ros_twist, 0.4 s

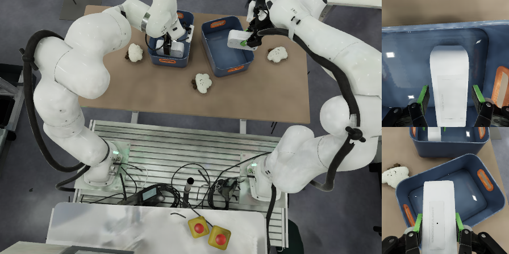R 523 -214 185, 3 59 -81, 100 -7 -1, 47. L 533 128 56, 0 0 -100, -100 3 0, 70. Camera -173 -27 1115, 28 1 -96, 9 -100 1

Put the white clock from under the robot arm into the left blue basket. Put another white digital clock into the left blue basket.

right_twist: {linear: {x: 0.054, y: 0.169, z: -0.002}, angular: {x: 0.01, y: 0.01, z: 0.03}}
right_gripper: {position: 0.008}
left_twist: {linear: {x: -0.014, y: 0.014, z: 0.138}, angular: {x: 0.00, y: 0.00, z: 0.00}}
left_gripper: {position: 0.071}
